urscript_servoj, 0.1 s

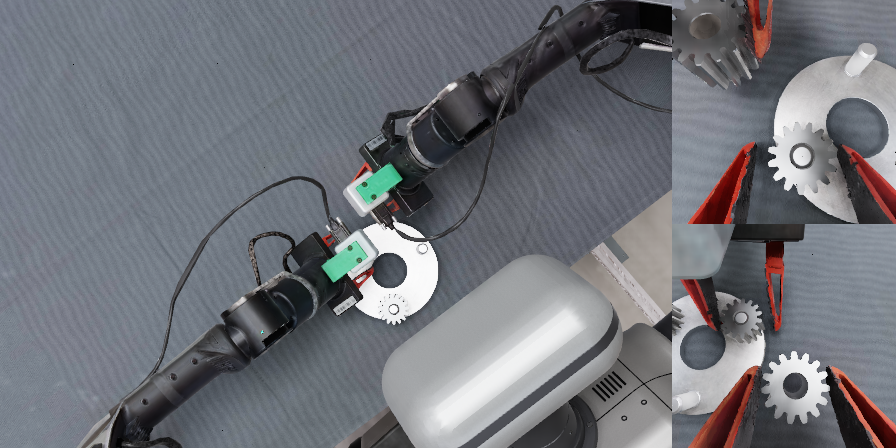R joints 13 140 -55 -29 -49 -2, 326 -44 65, 2 63 -77, 100 -2 1, 42. L joints -4 144 -55 38 49 2, 280 21 24, -1 -65 -76, -100 2 -1, 58. Camera 265 63 1344, 5 -4 -100, -62 -79 0
servoj([0.2302, 2.4463, -0.9519, -0.5021, -0.8550, -0.0279]) # right
rq_move(136) # right
servoj([-0.0688, 2.5064, -0.9549, 0.6664, 0.8565, 0.0400]) # left
rq_move(92) # left

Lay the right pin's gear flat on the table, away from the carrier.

servoj([0.2550, 2.4710, -1.0053, -0.4597, -0.8254, -0.0704]) # right
rq_move(176) # right
rq_move(90) # left
